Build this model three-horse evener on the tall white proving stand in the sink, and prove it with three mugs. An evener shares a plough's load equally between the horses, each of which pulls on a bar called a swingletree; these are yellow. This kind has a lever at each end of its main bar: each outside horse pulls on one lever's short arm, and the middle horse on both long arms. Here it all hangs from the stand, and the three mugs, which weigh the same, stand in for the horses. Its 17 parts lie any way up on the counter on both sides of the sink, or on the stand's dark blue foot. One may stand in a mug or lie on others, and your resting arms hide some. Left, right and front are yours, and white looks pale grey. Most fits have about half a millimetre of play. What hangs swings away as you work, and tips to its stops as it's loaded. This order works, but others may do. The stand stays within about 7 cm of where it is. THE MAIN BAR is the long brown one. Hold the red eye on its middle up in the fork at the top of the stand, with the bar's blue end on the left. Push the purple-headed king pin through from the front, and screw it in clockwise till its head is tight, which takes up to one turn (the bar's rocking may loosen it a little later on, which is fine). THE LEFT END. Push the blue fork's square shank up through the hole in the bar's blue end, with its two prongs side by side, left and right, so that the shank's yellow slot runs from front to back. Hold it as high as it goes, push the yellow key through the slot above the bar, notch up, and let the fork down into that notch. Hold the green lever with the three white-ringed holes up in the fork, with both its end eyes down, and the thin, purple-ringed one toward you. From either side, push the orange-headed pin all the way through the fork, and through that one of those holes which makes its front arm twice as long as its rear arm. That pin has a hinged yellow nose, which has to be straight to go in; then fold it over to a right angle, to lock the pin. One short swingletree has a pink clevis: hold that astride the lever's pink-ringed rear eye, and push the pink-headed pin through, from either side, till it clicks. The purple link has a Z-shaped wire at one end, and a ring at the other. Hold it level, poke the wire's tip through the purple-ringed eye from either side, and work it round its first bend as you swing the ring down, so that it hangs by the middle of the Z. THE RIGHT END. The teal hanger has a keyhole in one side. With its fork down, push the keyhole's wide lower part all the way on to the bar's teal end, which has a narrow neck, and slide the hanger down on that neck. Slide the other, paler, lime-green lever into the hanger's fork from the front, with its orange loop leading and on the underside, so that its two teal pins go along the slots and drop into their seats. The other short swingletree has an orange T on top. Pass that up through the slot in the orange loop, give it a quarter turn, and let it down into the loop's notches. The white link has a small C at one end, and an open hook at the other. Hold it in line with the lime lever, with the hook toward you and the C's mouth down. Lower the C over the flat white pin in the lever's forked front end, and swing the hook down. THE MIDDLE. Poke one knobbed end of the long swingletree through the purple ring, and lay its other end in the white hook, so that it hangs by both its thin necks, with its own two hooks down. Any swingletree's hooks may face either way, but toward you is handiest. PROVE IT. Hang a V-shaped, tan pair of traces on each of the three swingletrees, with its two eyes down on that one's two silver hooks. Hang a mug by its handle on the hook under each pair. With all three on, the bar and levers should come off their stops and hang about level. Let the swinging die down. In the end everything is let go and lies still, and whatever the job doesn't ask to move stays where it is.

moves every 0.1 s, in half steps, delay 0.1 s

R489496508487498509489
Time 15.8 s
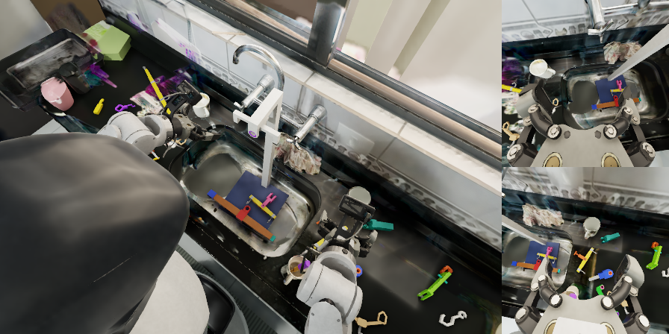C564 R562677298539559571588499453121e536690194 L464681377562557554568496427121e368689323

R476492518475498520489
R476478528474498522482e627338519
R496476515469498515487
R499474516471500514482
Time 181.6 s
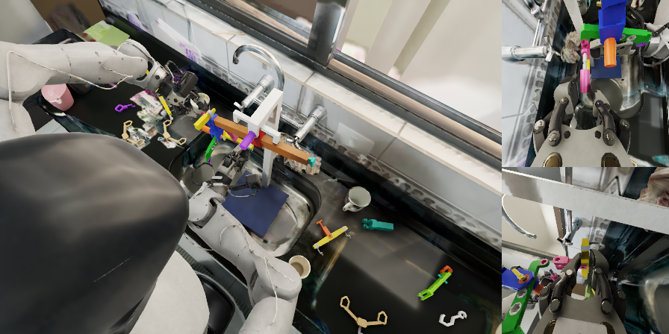C564 R495698365549479585525596509015e512685258 L463680384576556466447521418017e380600346

Re491512491 Le510492497
Re493514490 Le510494497
R504506499
R504504499
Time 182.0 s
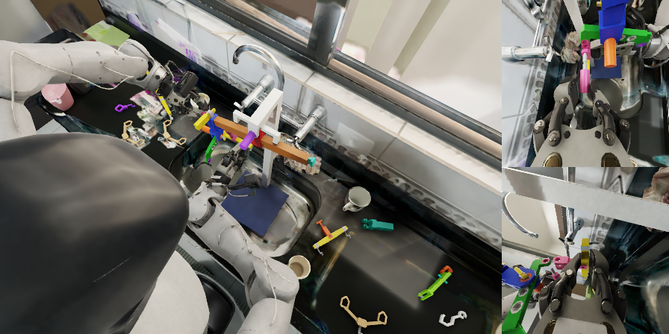C564 R494697365549478585526596510015e511686258 L464680384576556466447521418017e381599345

R504502499
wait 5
R497496500 L505498496
R495490496499500498490 L508498494
R493484497 L510498493
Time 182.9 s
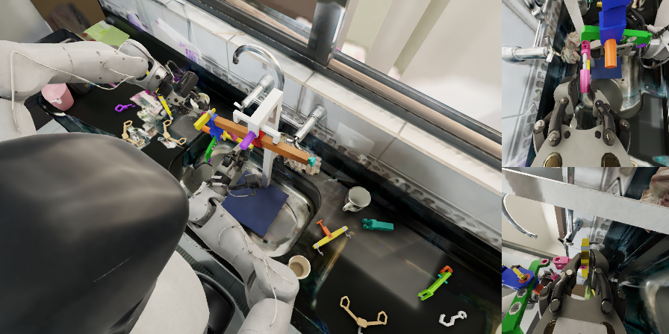C564 R495697364549479585526596509015e511687257 L464680384576556466448521418017e381599345

R494482499e494518485 L510498493
R497482500e490524480 L506498495
R498490497
R499494498
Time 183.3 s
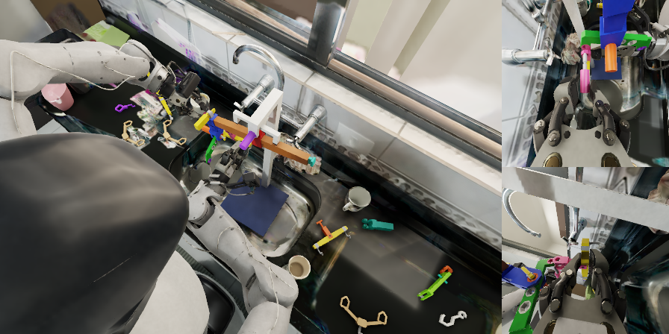C564 R494694364549478585527596509015e510689255 L465680383576556466448521418017e382598345

R497490500 Le513496501
R497488500e489516485 Le514496499
R497488500e487520482
R498496497
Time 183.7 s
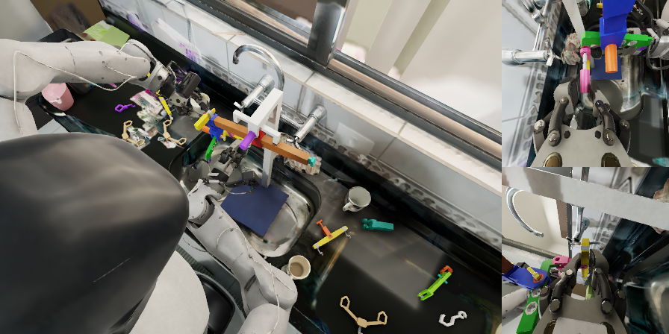C564 R493691364548478585527596509015e509690254 L466680383576556466447521418017e383597345

R496492498
R497488500
R499492498e493510490
R500496500e491510491
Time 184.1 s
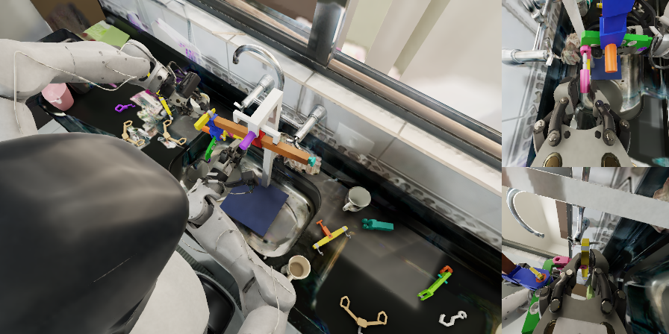C564 R493690364549478585527596509015e508692253 L465680383576556466447521418017e383597345

R499504498
hold
hold
hold
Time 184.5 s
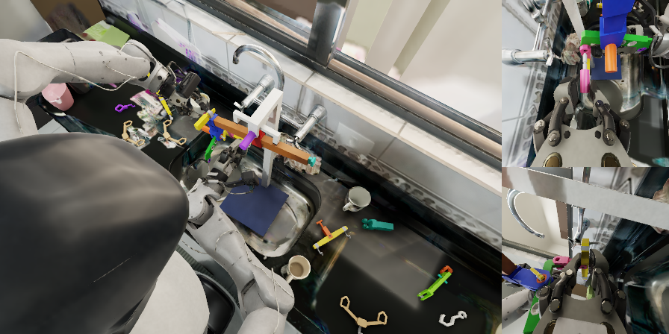C564 R493690364549479585527596509015e508693252 L465680383576556466447521418017e384597345

hold
R499498498500502500490
L500500500499502498490
L500500497
Re488514487 L505500496
Re484516485 L510498493
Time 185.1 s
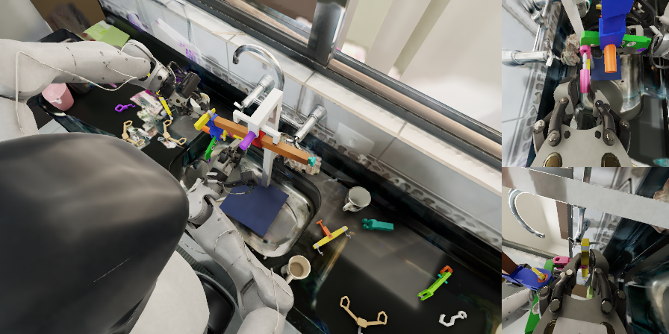C564 R493689364549478584527596509015e507693252 L466680383576555465447521418017e384597345

R502506499 L508498494
L508498494
L508498494
L508496494e512492496
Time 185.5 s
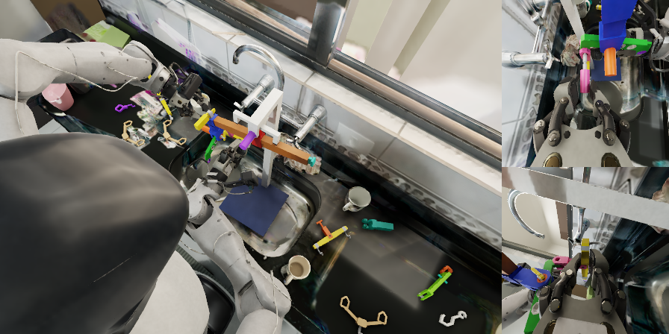C564 R493690364550479584526596509015e505695251 L467680382576555465447521418017e384597345

Re488514487 L508496494e515490497
Re486514488 L508498494
L506500495
L503500498
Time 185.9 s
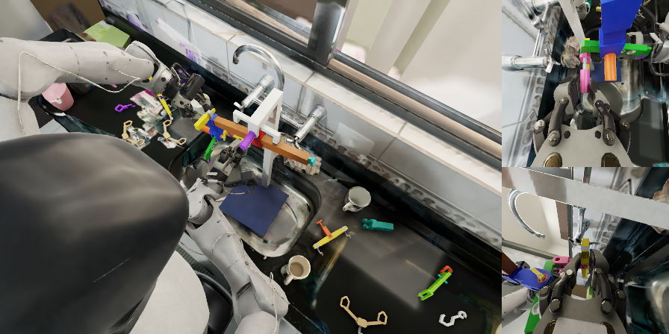C564 R493690364550479584527596509015e504696249 L469679381576555465447521418017e386596344

hold
hold
hold
hold
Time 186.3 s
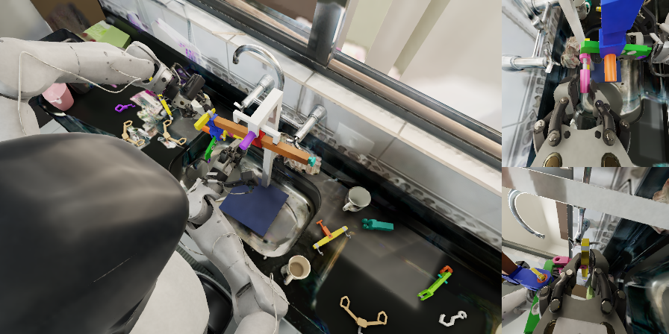C564 R493690364550479584527596509015e504696249 L469679381576555465447521418017e386596344

hold
hold
L506498495
L511496492
L513496491
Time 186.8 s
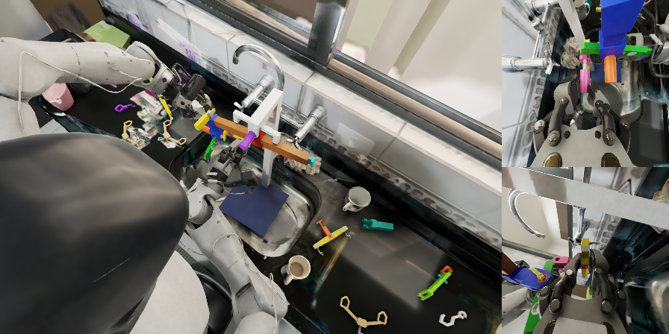C564 R493690364550479584527596509015e504696249 L470679380576555465447521418017e387595344

L513496491501500502490
L511496492
L511496492
L511498492
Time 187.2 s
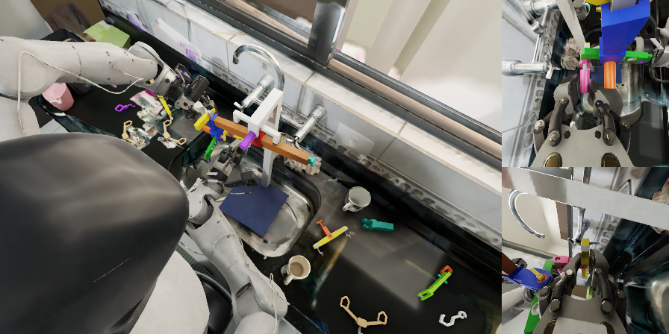C564 R493690364550479584527596509015e504696249 L471679379575556466447521418017e388594343

L511496492
L511496492
L510494490
L509494491
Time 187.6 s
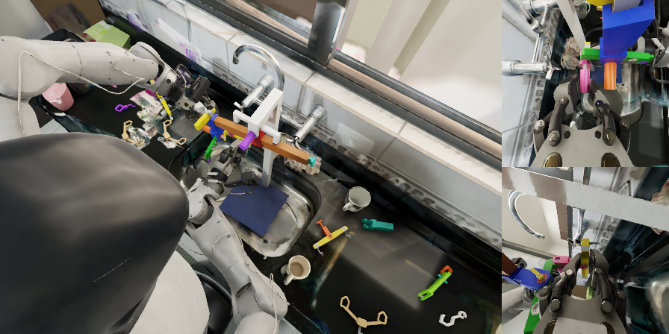C564 R493690363550479584527596508015e504696249 L472679379575557467447521418017e388594343

L509494491
L509494491
L509494491
L509494491
L509494491
L509494491
L509494491
L509494491
L509494491
L509494491
L507494493501502502490
L507494493502502503490
L506494495504500505490
L505494496504500505490
